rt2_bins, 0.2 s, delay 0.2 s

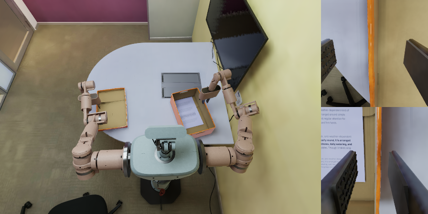R 523 -376 178, 0 0 -100, 24 -97 0, 29. L 551 562 67, 0 0 -100, 12 -99 0, 66. Camera -176 35 1413, 47 -3 -88, -3 -100 1

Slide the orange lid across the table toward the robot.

0 127 136 130 130 131 117 184 129 128 121 129 127 128 150
